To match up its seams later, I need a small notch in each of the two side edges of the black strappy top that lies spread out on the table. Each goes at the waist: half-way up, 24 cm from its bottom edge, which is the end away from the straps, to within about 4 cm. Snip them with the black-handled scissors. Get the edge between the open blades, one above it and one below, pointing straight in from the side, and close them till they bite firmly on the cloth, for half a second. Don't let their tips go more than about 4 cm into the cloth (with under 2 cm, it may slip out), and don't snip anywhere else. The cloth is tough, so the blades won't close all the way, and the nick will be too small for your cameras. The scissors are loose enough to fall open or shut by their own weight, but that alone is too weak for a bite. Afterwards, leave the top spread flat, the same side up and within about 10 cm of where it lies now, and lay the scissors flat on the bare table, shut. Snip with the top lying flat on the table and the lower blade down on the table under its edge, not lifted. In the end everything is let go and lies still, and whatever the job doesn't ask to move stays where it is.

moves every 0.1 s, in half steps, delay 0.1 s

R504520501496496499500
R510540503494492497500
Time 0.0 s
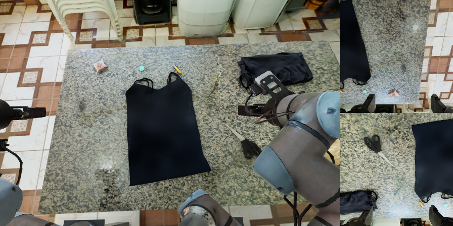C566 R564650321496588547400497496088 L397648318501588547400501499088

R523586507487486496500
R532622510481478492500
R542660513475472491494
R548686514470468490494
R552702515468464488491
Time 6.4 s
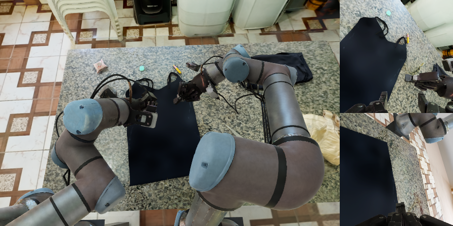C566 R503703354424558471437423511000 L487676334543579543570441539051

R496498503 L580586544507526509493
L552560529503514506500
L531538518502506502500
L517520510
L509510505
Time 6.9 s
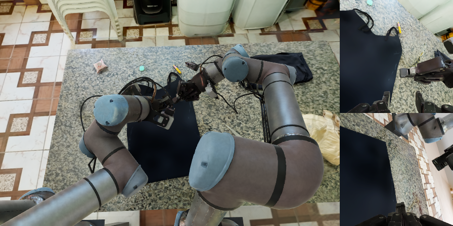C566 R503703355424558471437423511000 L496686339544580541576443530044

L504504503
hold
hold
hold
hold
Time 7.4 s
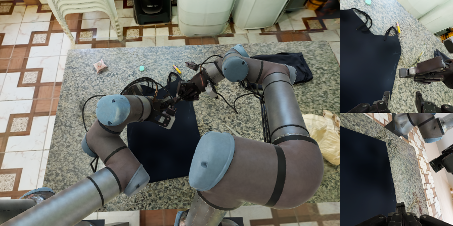C566 R503703355424558471437423511000 L497687340544580541576443529044

hold
R521508491503496496520
R542514484509494489520
R587530470517486478539
R623542457524480467539
R658556447531474458540
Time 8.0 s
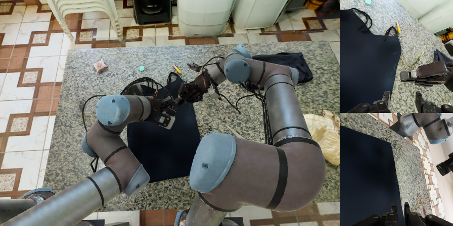C566 R509706352429563470432427506020 L497687340544580541577443529044

R683564437536470451539
R701570433539468446537
R709572430541466442531
R715574429541466442519
R715572429542464440512
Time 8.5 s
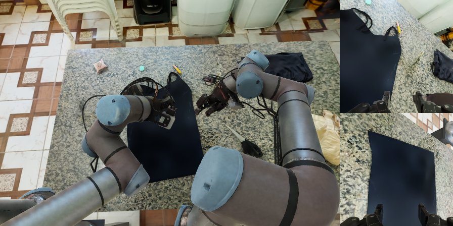C566 R535715344450583475418445483063 L497686340544580541577443529044

R717572429542464440500
R717572429542464440500
R705568433539466444500
R693564434537468447500
R656550445528476456500
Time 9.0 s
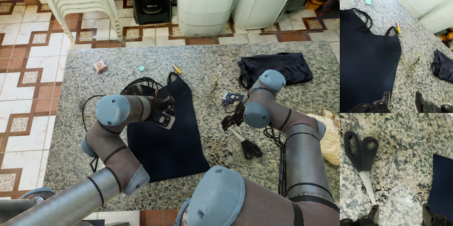C566 R567726334482598489412479458070 L497686340544580541577443529044

R623538455524480465500
R581524471515488478500
R548514482508492487500
R525508491505496493500
R511504494
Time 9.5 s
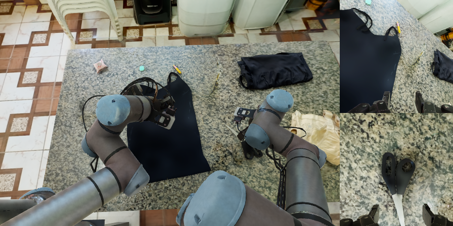C566 R584732328499600499414498449070 L497686340544580541577443529044

R506500497
hold
hold
hold
hold
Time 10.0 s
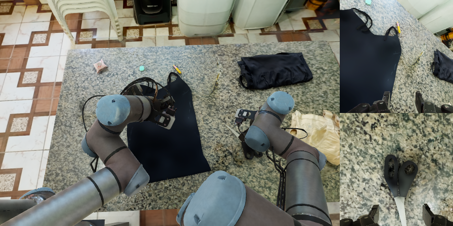C566 R586732327500600500415500448070 L497686340544580541577443529044

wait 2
R498524500
R498546500
R498572498500502500492
R498588498500502500492
R498586498500502500492
R498580498
R498570498
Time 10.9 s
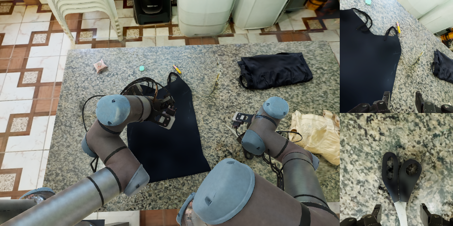C566 R586742327500600500414500449063 L497686340544580541577443529044

R498562498
R498546498500500500492
R500532500500500500492
R500520500500500500460
R500512500498500500460
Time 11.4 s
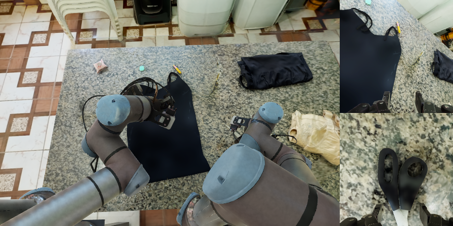C566 R586750327500600500414500449059 L497686340544580541577443529044

R500508500498500500460
R500506500498500500460
R500502500500500500460
R498500498500500500461
R498498498500500500461
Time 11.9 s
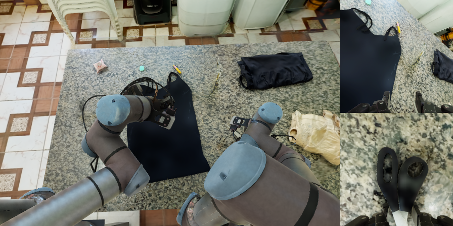C566 R586751327500600500414500449039 L497686340544580541577443529044

R498498498500500500461
R498490498
R498482498
R500462498
R500446500
R500452502
R500462502
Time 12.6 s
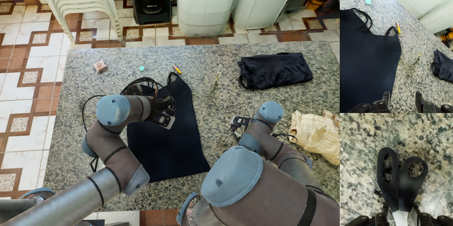C566 R585748327500600500414500449039 L497686340544580541577443529044

R500476502
R500486500
R500492500
R500494500
R500496502
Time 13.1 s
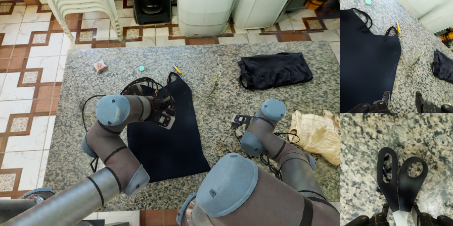C566 R585744327500600500414500449039 L497686340544580541577443529044

R502498502
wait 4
R500480500
R500460500
R469430508493504509490
R438408518488510518490
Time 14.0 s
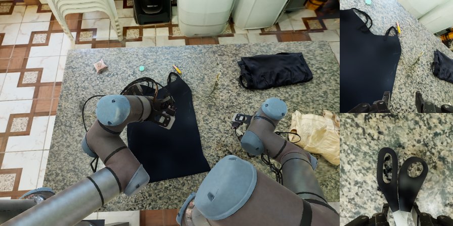C566 R585742327500600500414500449039 L497686340544580541577443529044

R390404535480518529490
R351406546471524540490
R322412556466528547490
R304418560462532551490
R294420562459534554490
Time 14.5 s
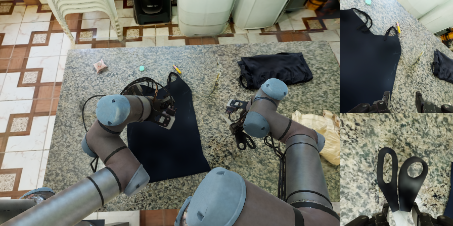C566 R566727334481597488411478460039 L497686340544580541577443529044

R291422564459534556490
R291422564459534556490
R291422566459534556490
R291422566457534556490
R291420568457534556490
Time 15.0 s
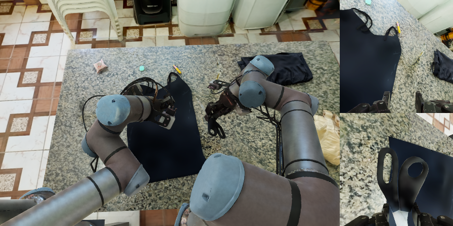C566 R538717342454585476416449481039 L497686340544580541577443529044

R303424564460532552490
R314430561462530549490
R351444548469524540490
R382456538476520531490
R423470524485514520490
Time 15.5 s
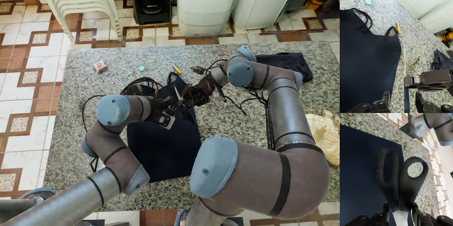C566 R510706352429564471432427505039 L497686340544580541577443529044

R454482516489508511490
R475490507495504507490
R486496504
R492498501
R496500501
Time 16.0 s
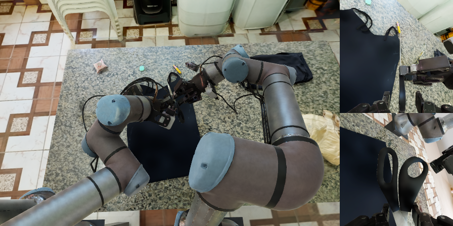C566 R503703354424558471437423512039 L497686340544580541577443529044

hold
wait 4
L509514507
L516528514
L527546523
L534560530
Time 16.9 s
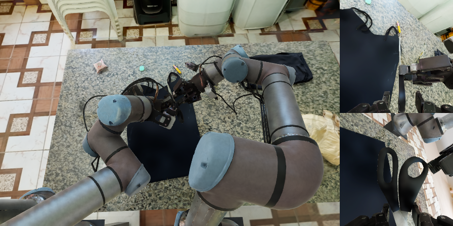C566 R502703354424557471437423512039 L498689341544580541577443529044

L534560532500500500494
L532558530500500500494
L525542523500500500484
L517530518500500500484
L510518511500500500460
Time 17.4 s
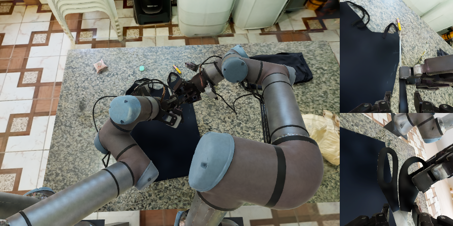C566 R502703354424557471437423512039 L503696345544580541577443529039

L507510507500500500462
L503506504500500500469
L503502504500500500472
L500500502500500500484
L500500502500500500488
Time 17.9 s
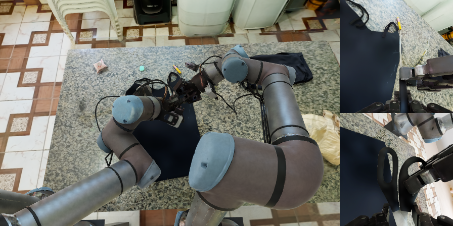C566 R502703354424558471437423512039 L504698346544580541577443529013

L500500502500500500488
R498498500500500500527 L500500502500500500488
R500498500500500500527
R500498500498500500527
R500496500498500500527
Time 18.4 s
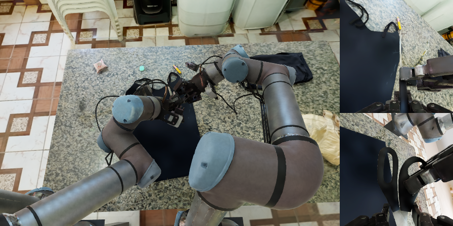C566 R502703354424558471437423512041 L504698346544580541577443529013

R517484508500500500522
R536472513500500500508
R574448526
R606426536502500498500
R644416523508504487500
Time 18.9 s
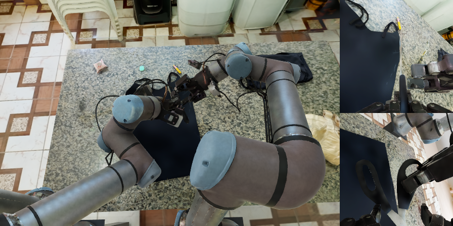C566 R506700356424557471437423512066 L504698346544580541577443529013

R672412507515508476500
R693420478525514462505
R706428457532518449505
R712438442537520443508 L520504501494490501490
R715444429538522438508 L541506505488480502490
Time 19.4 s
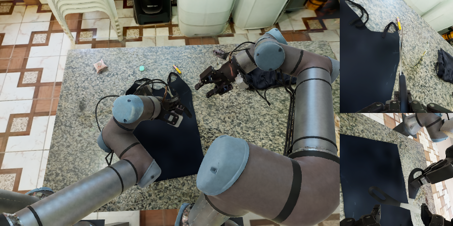C566 R535687355433572482426433508070 L504698346544580541577443530013

R716446425540522436506 L586514513476458501490
R718448423542522434505 L627520517466438502490
R717448421542524434505 L664526523456420504490
R717446421542524434505 L691528525448408507490
R717446421542524434506 L707532527444400507490
